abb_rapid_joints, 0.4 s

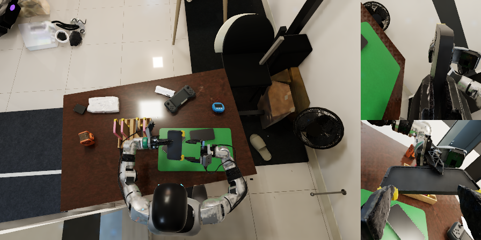R joints -35 -50 22 4 37 -29 62, 265 -53 219, 8 100 -5, 85 -5 52, 74. L joints -58 39 -14 32 -66 70 -66, 310 31 212, 3 -99 11, -52 7 85, 10. Camera 73 -29 1151, 35 1 -94, 0 -100 -1
T_ROB_R: MoveAbsJ [-34.8,-49.8,21.9,3.8,37.4,-28.7,62.3], vmax, fine, tool0;
T_ROB_R: g_MoveTo 74.3;
T_ROB_L: MoveAbsJ [-58.1,39.3,-13.8,31.7,-66.4,69.8,-66.5], vmax, fine, tool0;
T_ROB_L: g_MoveTo 10.3;

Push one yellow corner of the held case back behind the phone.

T_ROB_R: MoveAbsJ [-36.0,-44.7,24.4,8.9,33.0,-31.5,61.8], vmax, fine, tool0;
T_ROB_R: g_MoveTo 75.5;
T_ROB_L: MoveAbsJ [-58.1,39.3,-13.9,31.8,-66.4,69.7,-66.5], vmax, fine, tool0;
T_ROB_L: g_MoveTo 0.0;
